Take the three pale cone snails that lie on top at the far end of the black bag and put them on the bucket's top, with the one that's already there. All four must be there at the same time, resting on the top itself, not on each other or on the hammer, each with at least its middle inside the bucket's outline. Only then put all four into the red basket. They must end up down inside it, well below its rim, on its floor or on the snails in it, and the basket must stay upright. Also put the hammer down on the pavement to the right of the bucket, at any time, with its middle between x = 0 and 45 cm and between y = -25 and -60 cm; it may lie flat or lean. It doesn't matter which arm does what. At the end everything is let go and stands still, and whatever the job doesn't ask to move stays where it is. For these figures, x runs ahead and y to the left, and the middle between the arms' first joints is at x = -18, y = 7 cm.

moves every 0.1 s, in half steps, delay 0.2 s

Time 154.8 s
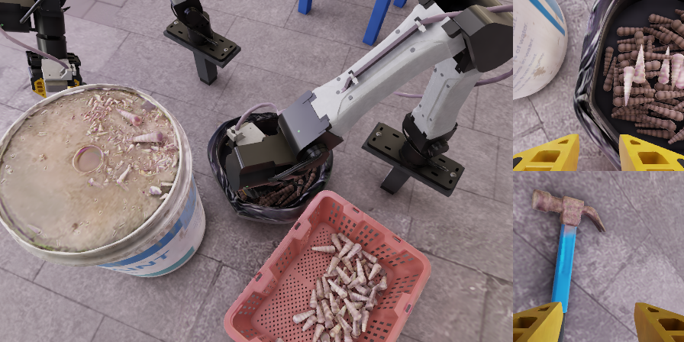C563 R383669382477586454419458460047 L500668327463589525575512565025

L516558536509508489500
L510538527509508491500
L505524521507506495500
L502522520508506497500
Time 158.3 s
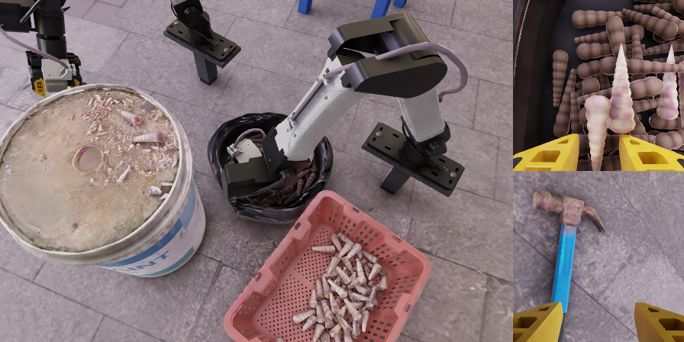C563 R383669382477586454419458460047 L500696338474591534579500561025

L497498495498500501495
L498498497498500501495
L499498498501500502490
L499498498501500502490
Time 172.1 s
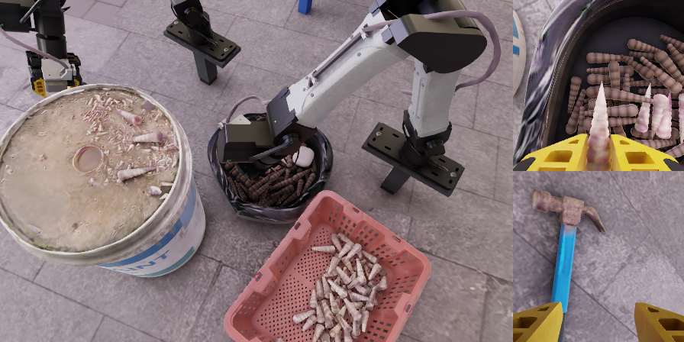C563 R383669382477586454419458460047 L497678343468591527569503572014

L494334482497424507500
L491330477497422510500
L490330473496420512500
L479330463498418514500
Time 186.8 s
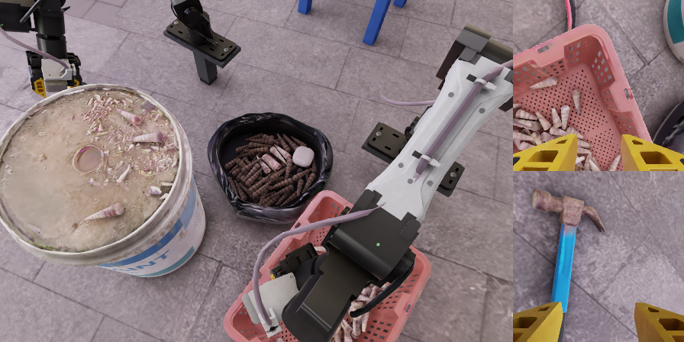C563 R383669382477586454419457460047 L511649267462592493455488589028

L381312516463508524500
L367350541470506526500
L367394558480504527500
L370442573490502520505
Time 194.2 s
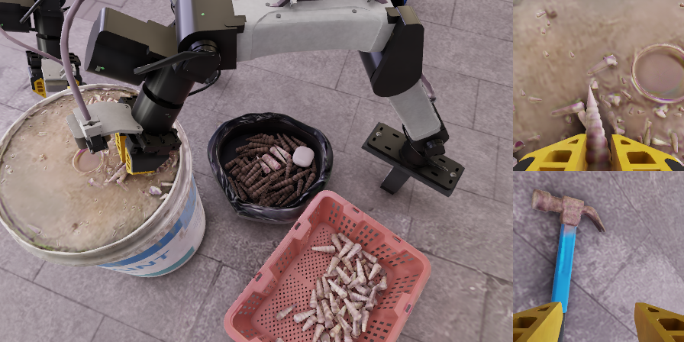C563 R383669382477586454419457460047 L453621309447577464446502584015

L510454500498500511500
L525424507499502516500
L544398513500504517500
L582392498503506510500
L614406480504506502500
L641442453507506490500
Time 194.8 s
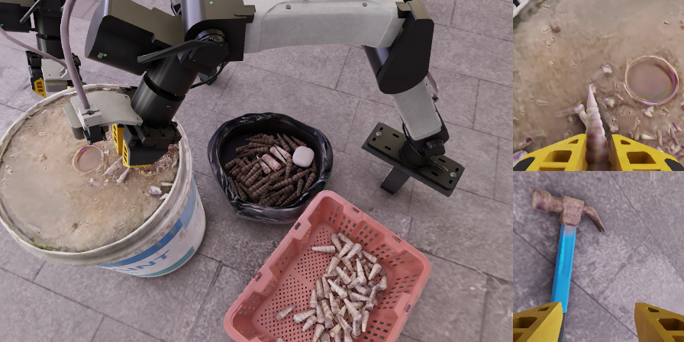C563 R383669382477586454419457460047 L456611310442574466447498585015

L655472439509504481500
L648484432507506483500
L634482434505508487500
L618498435503510493500
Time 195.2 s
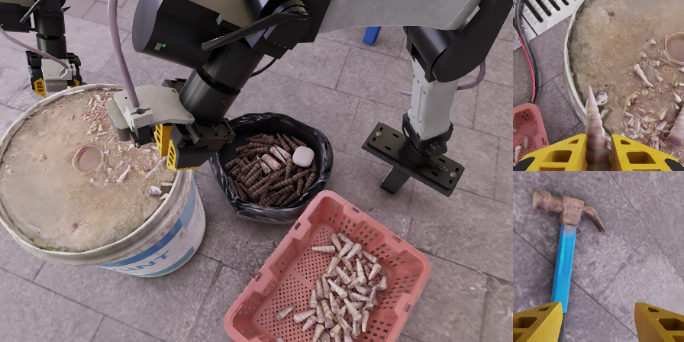C563 R383669382477586454419457460047 L479604298449580468446499584014

L606518439502512496500
L601560448503510498500
L596592456506510498500
L591620472509510496500
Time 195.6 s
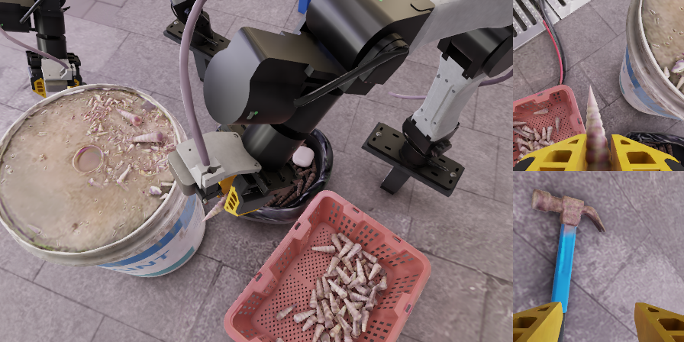C563 R383669382477586454419457460047 L494606286451581469446499584014

L580630482512510496500
L567638494513510498500
L558642498513510498500
L554644503513508498500
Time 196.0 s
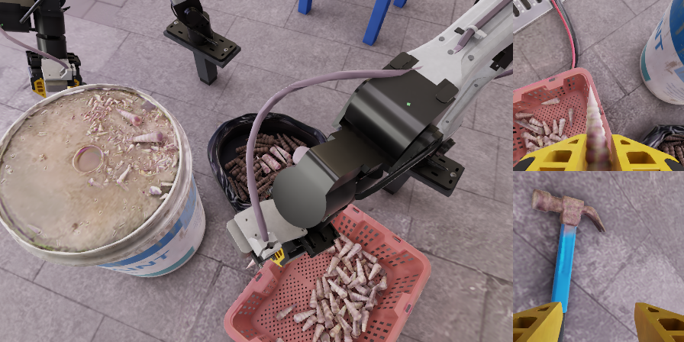C563 R383669382477586454419457460047 L508630276452583473446497584014

L550646504513508498500
L548656502515506497500
L549668500515504494500
L549672510519504492500
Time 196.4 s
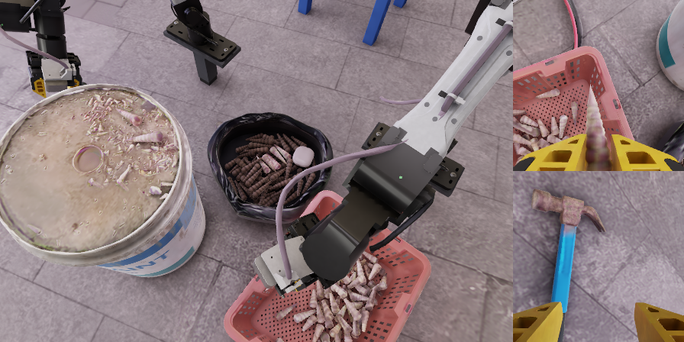C563 R383669382477586454419457460047 L514653272450583476448494585014

L548672520519502489500
L543654533519502489500
L541634540519502489500
L533602536517502493500
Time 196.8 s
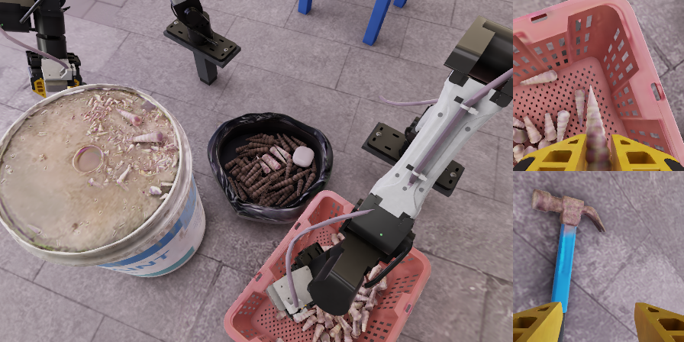C563 R383669382477586454419457460047 L520681270454587481448491585014

L528582532514502495500
L525562531514500495500
L526552536513500494500
L522534531511500495500
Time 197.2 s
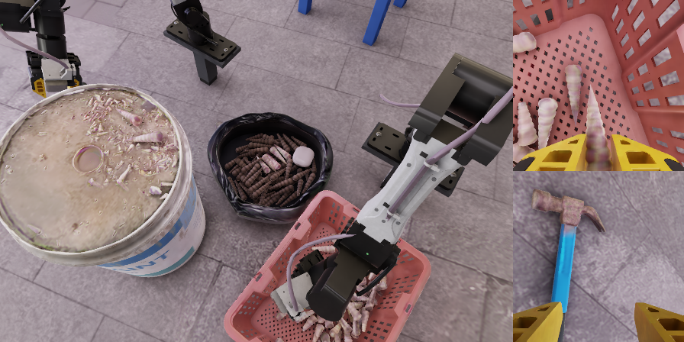C563 R383669382477586454419457460047 L522695272456589485448488585014

L519520526508500497500
L516512523506500498514
L515510521506500498514
L516510523508500497509
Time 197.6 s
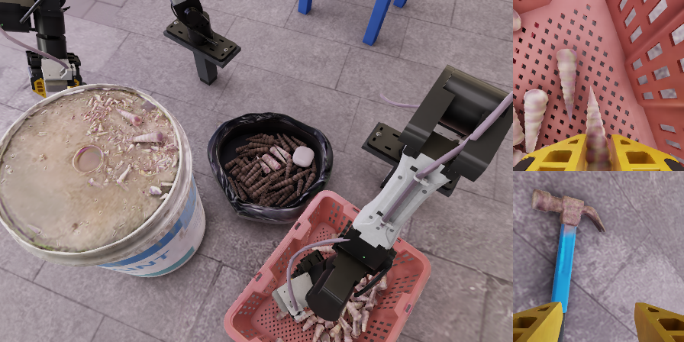C563 R383669382477586454419457460047 L523698273457589486448488584019

L516510523508500497500
L514508520506500498500
L509504513
L503500505
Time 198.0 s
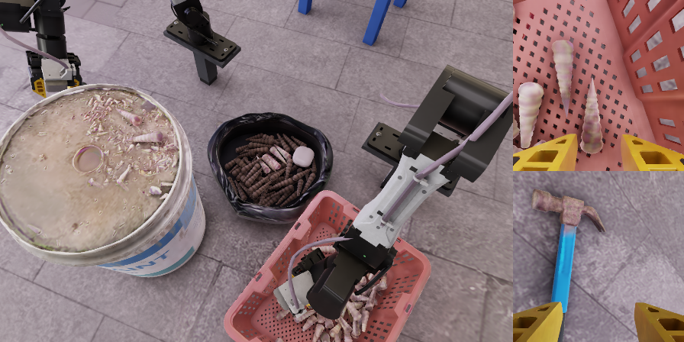C563 R383669382477586454419457460047 L524699276458590488448487584028

hold
hold
L500496497
L500496497
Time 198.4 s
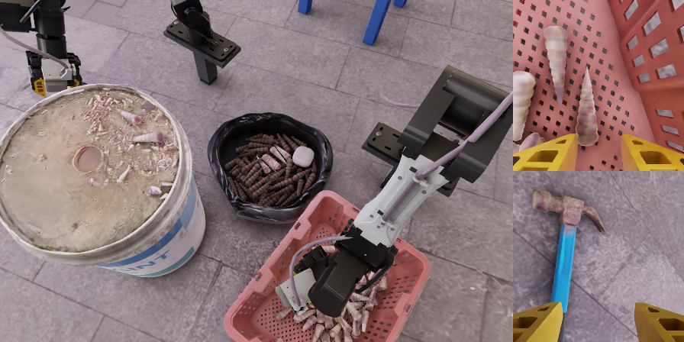C563 R383669382477586454419457460047 L525700277458590489448486584028

L499496498
L499496498
L499496498
L499496498
L499496498
L499496498
L499496498
L499496498
L499474498498502501500
L497452500497504502500
L496416498495506503500
L497396500495510503500
L490368493491512504500
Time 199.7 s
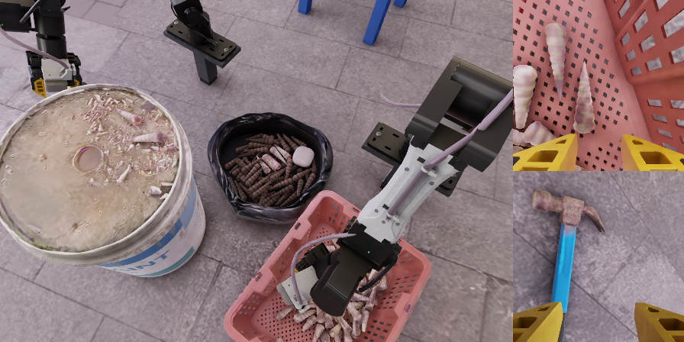C563 R383669382477586454419457460047 L526694278460591492448485584028

L477346477486516508500
L463332475480518510500
L456330483480518510500
L453336496481518508500
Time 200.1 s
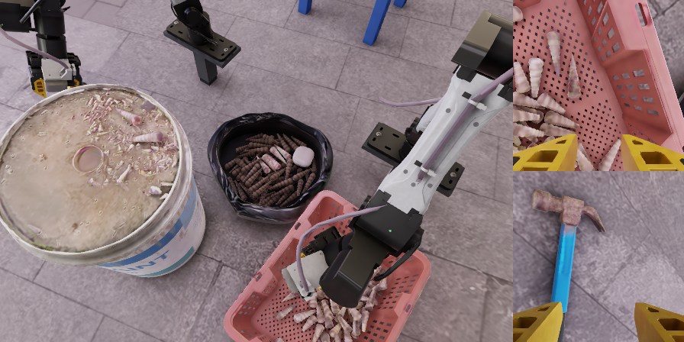C563 R383669382477586454419457460047 L527671280460592494453486587028

L446338507483520507500
L441340507480520507500
L439338504477520506500
L426346513476520507505
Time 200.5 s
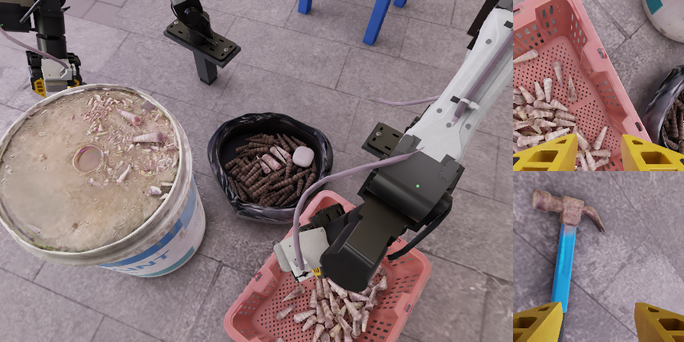C563 R383669382477586454419457460048 L521645283458591494462488592028

L413354523474520509505
L396378544479518508500
L386404554486514508500
L378442567492510503500
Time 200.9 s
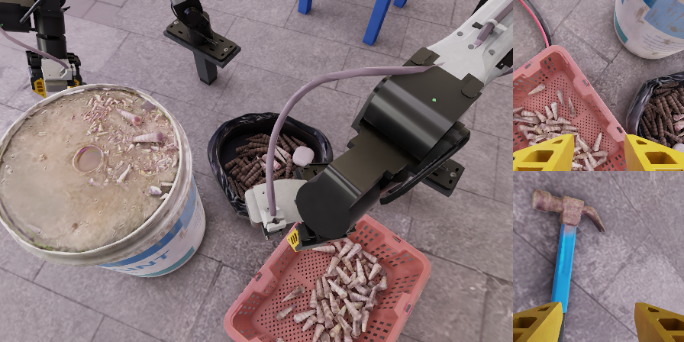C563 R383669382477586454419457460047 L509618289451587490476498597032

L375462577497508502500
L374480585498506501500
L375488589498506501500
L386500581498504501500
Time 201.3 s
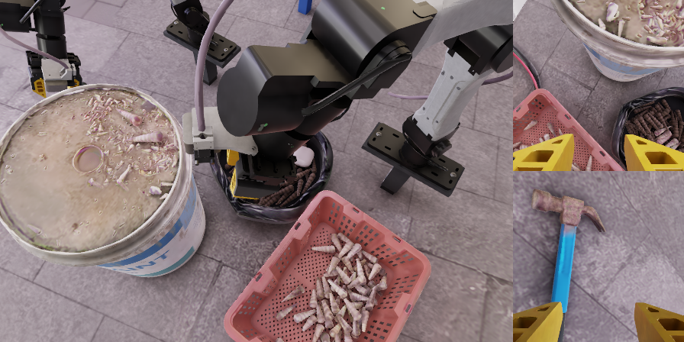C563 R383669382477586454419457460047 L489608304447585493489501599032

L397508573498502501500
L417512556498500501500
L428510544498498501500
L453510524
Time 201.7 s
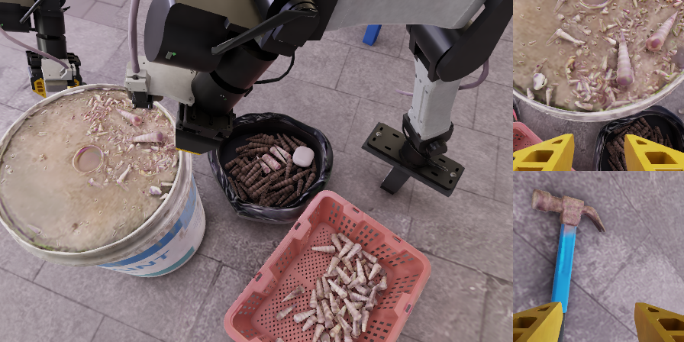C563 R383669382477586454419457460047 L473608318445584497496501600032

L470510509
L481510501499494498500
L483508500
L483510500
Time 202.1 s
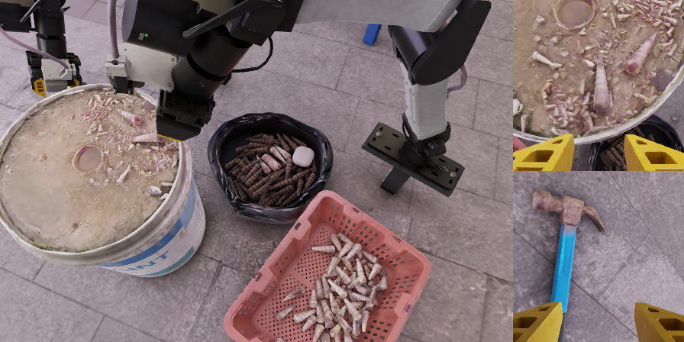C563 R383669382477586454419457460048 L469607321445583498497501600032

L486512500
L491508501
hold
hold
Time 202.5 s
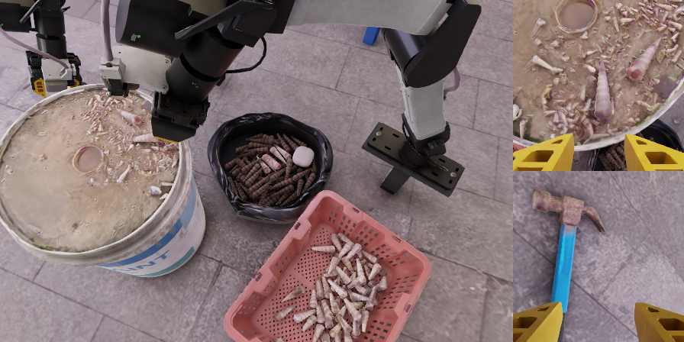C563 R383669382477586454419457460047 L467609321445584496495501600032

hold
hold
hold
hold
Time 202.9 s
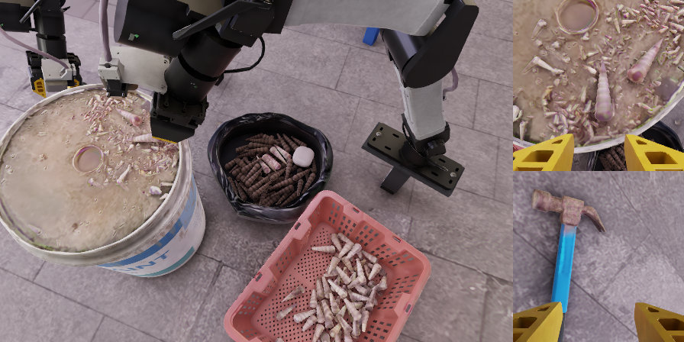C563 R383669382477586454419457460047 L467609321445584496494501600032

L478518501500498500500
L457534501
L454550501499496498500
L463558499
L484550499501498494500
L500552500502498489500
